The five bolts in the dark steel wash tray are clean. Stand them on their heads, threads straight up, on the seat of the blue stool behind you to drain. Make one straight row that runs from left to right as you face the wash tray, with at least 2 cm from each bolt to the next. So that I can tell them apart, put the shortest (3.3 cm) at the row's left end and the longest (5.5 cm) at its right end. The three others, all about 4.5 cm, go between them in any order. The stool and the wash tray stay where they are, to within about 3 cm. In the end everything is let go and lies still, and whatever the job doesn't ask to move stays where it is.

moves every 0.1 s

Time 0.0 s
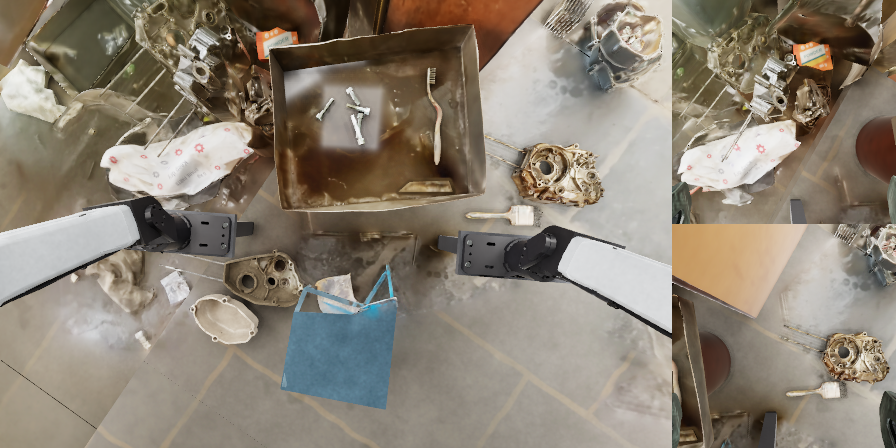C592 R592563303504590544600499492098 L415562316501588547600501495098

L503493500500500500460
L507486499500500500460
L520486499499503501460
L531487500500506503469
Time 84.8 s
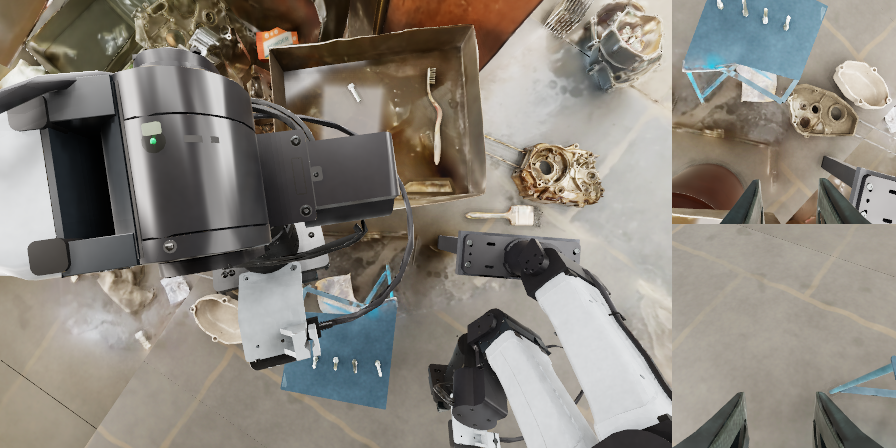C592 R551647156498555416400503505034 L481590234501589453403489478028

R522493480504507503500 L513515545516498502500
R522493478503507503500 L514516546516498501500
R512493478499508504500 L514516546516498502500
R503493477495509505500 L515516547516498502500
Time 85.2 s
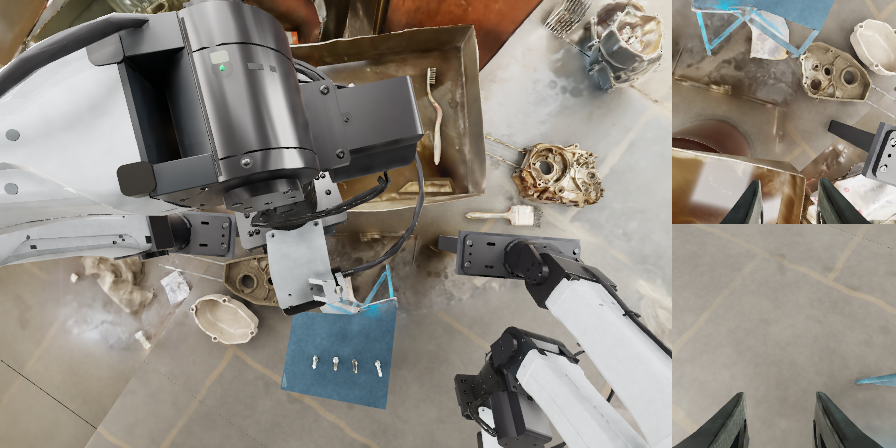C592 R563649152499561421400502504034 L485595247499594467405489472028

R494493483495509504500 L515516547516498502500
R492496490497507503500 L514516547517498502500
R491493491496506503500 L514516547517498502500
R493493490496504503500 L513517547517497503500
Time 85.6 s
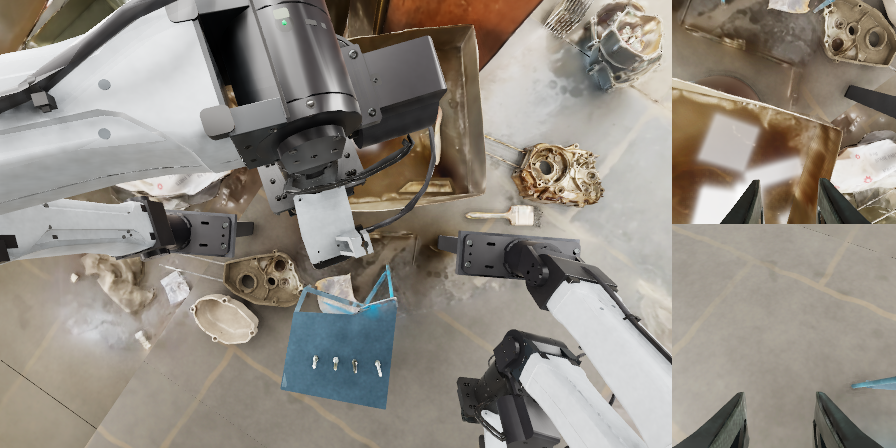C592 R563649151494560420400501508034 L489601260499598482406492466028

R494493491497503502500 L513517548516497503500
R494493491497503502500 L512517548516497503500
R495493492497502502500 L512517548516497503500
R497494495498501501500 L512517547517497504500
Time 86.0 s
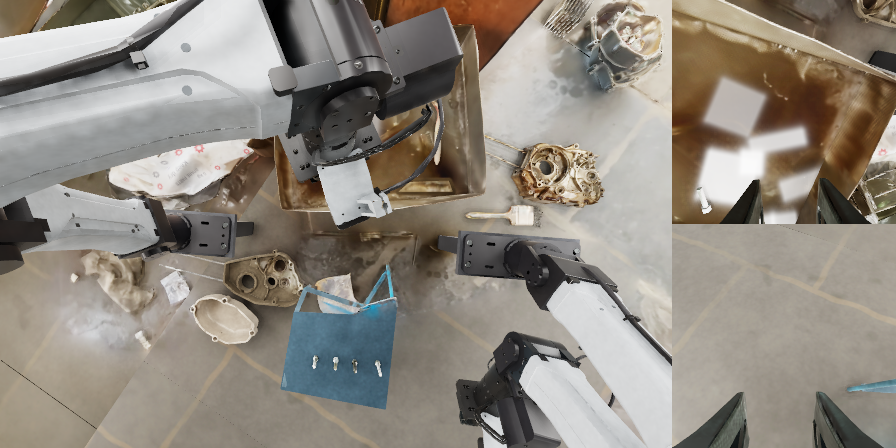C592 R561649150492559420401500510034 L494608273497600496408496461028

R498495496 L512517547517496504500
R499495497 L511518548517496504500
R499495497 L511518548517495504500
R500497498 L510518548516495505500
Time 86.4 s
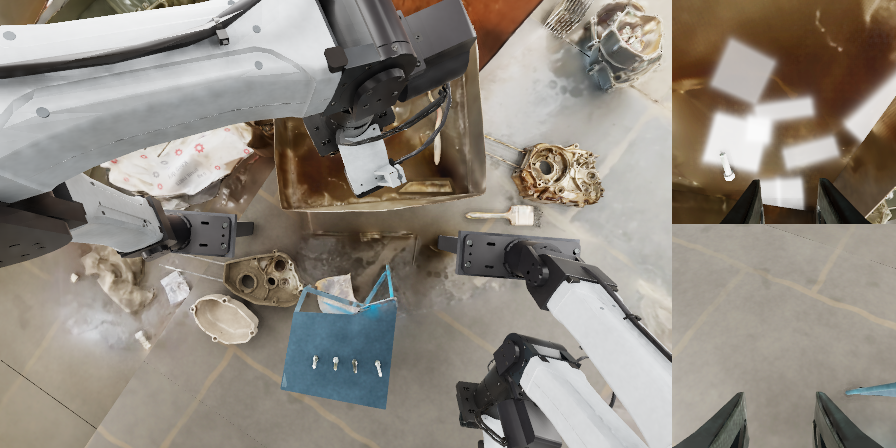C592 R561648149491558419401500510034 L498614284495599510409500458028

L510519547516495505500
L509520546517494505500
L505513534513495504500
L504511531512495504500
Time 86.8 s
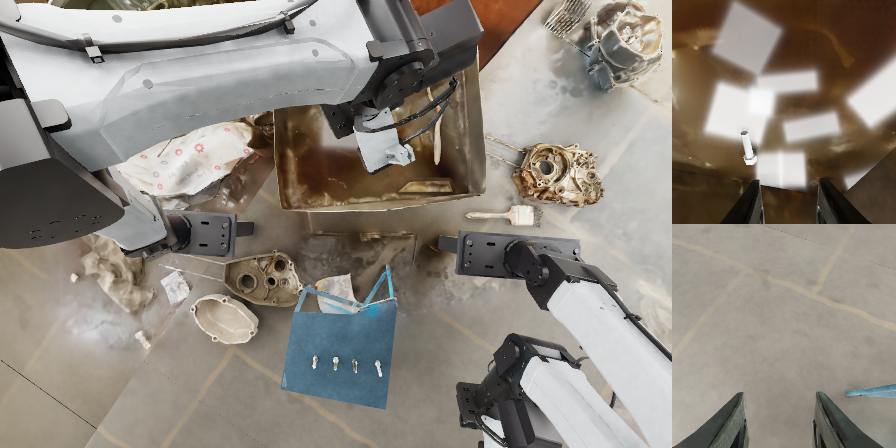C592 R561648149491558419401500510034 L501621296490597523411502454028

L506510530511496502500
L506512530511496502500
L502511524509496503500
L502510520506497502500
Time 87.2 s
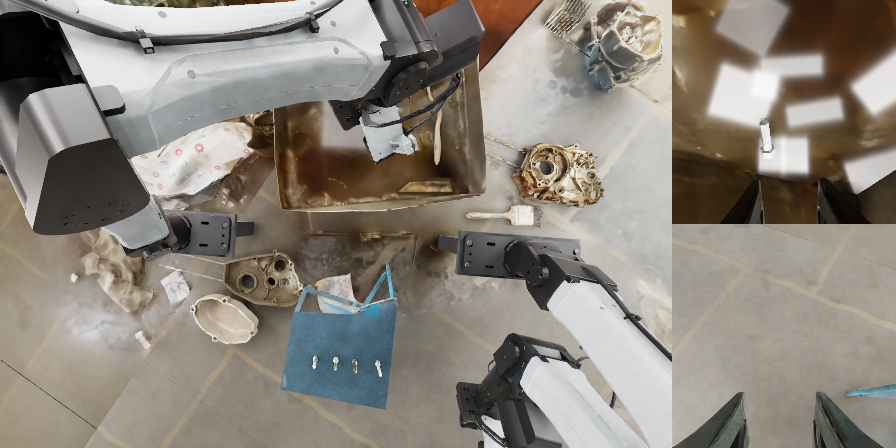C592 R561648149491558419401500510034 L503625302489595530412505452028

L503509518505498501500
L503509516504498501500
L502508515503498501500
L502508514
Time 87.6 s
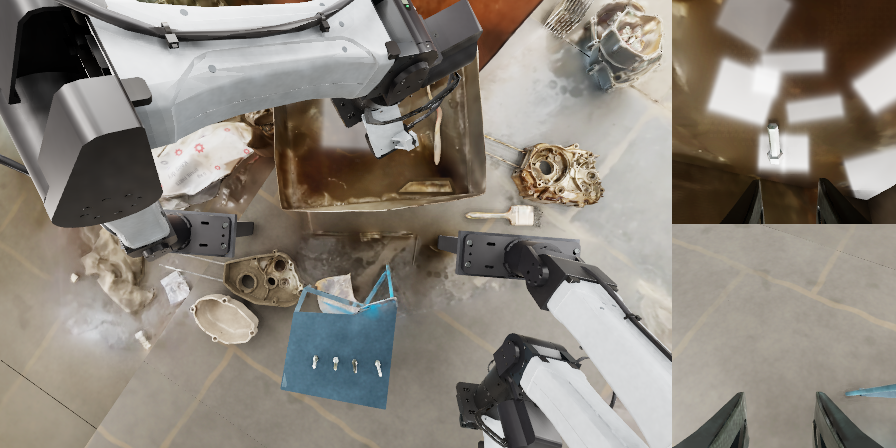C592 R561648149491558419401500510034 L503628304488594532413506451028

L503508514
L503508513
L502507512
L501504511
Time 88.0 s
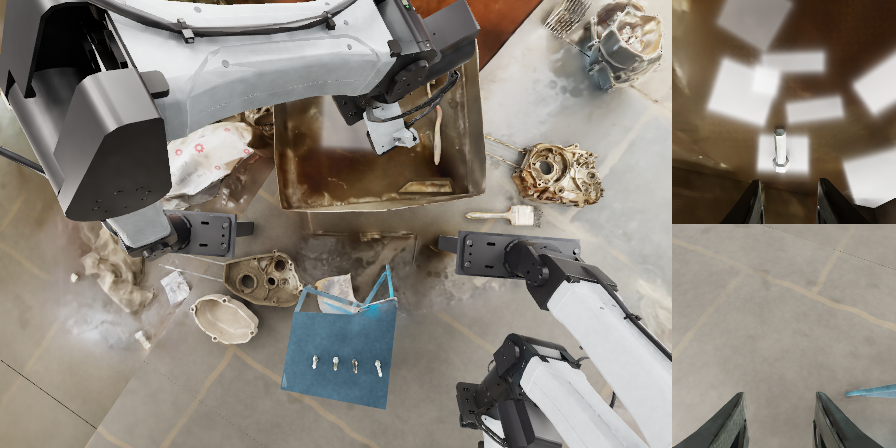C592 R561648149491558419401500510034 L504630306488594532413506450028

L501502510
L501502509
L502502509
L501502509
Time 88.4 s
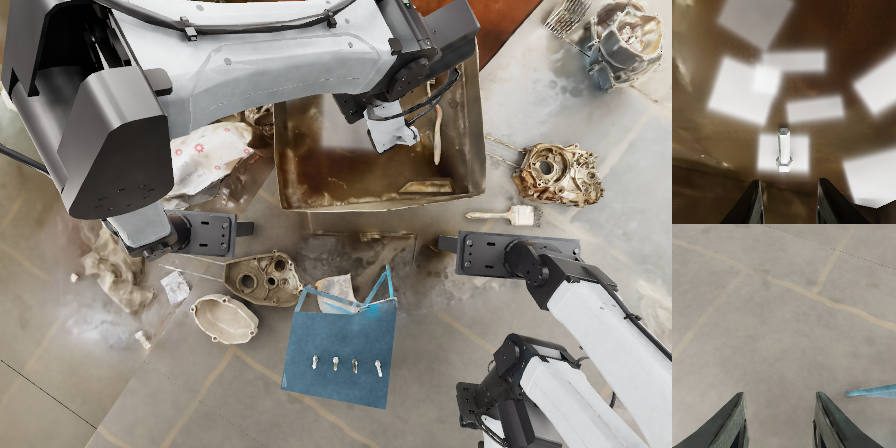C592 R561648149491558419401500510034 L504630307488594532414506450028

L500502507
L500500504
L501500503
hold
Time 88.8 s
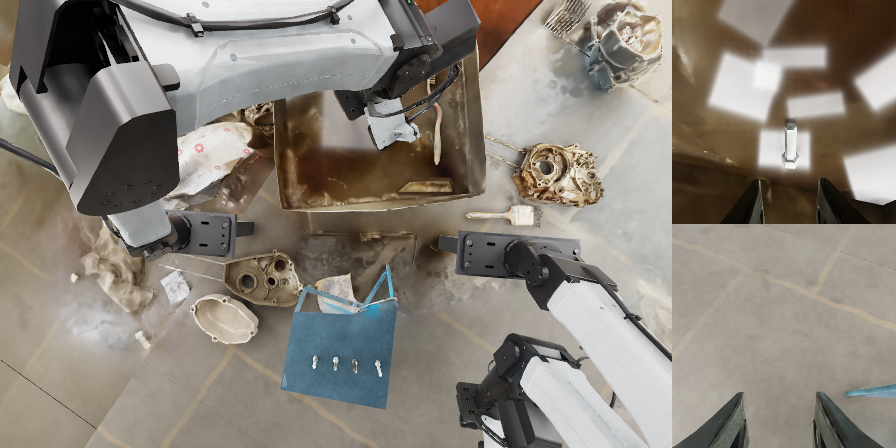C592 R561648149491558419401500510034 L504630308488593534413506450028

hold
hold
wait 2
L500508500499500502500
L500514500498500503500
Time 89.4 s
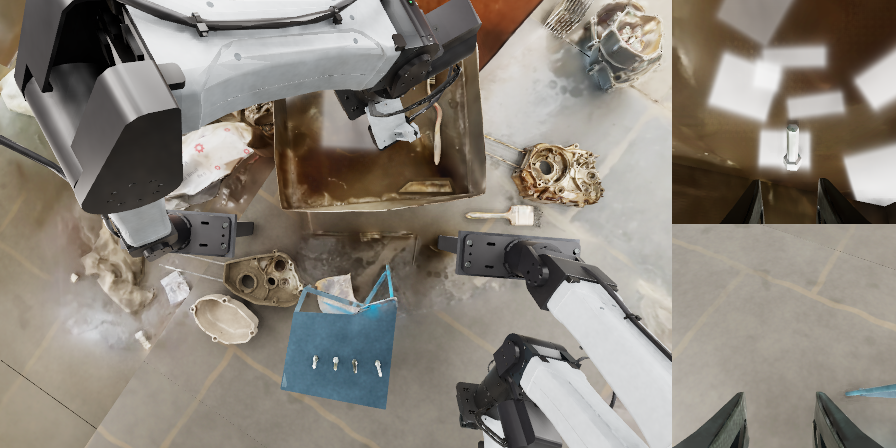C592 R561648149491558419401500511034 L504630309487593534413506450028

L498517500498499503500
L498515500498499503500
L499511500
L499510499
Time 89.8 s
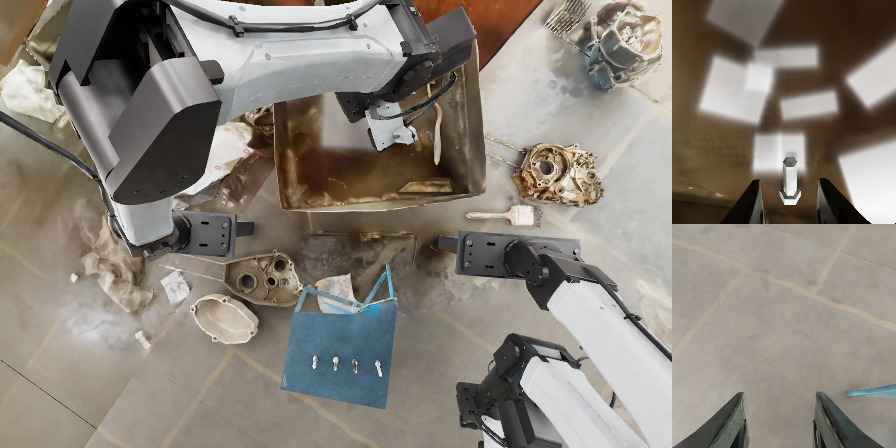C592 R561648149491558419401500511034 L504636309484593532413502450028

L499509499499499501500
L497509498498499502500
L497511498498499503500
L498508499
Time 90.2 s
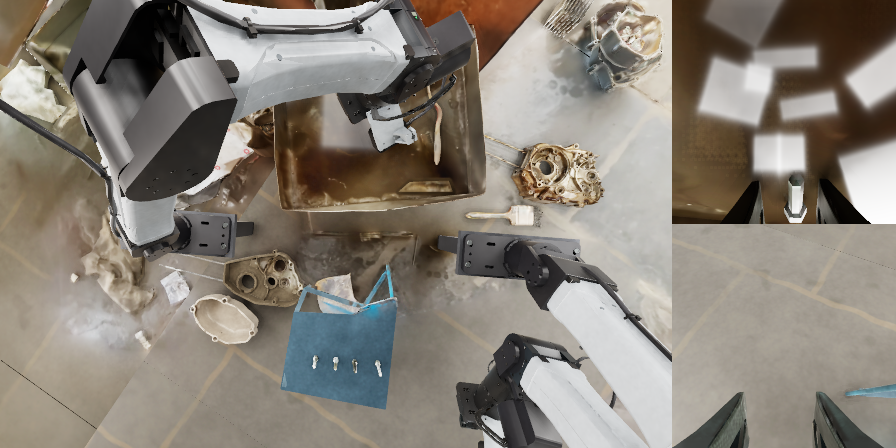C592 R561648149491558419401500511034 L505638309483593532413501450028

L497506498
L496506497
L496506497
L496506497
L496506497
L496506497
L496506497498499502472
